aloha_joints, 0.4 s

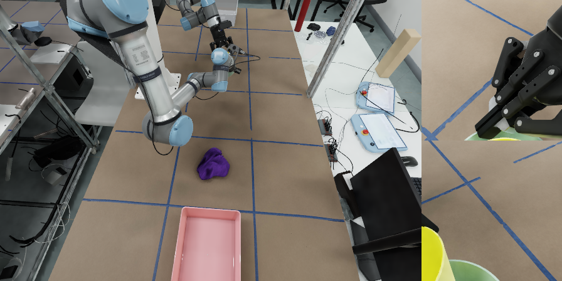R joints 33 -59 93 -37 104 25, 479 -22 183, 29 65 -71, 86 -50 -11, 5. L joints -26 -119 -110 -123 -91 -29, 427 28 230, 39 -53 -75, -77 -63 5, 78. Camera 414 -1115 998, -4 57 -82, 100 7 0
[-0.458, -2.084, -1.916, -2.152, -1.597, -0.499, 0.89, 0.579, -1.027, 1.622, -0.641, 1.819, 0.436, 0.06]

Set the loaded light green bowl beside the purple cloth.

[-0.445, -2.105, -1.861, -2.166, -1.586, -0.496, 0.43, 0.579, -1.027, 1.622, -0.641, 1.819, 0.436, 0.00]
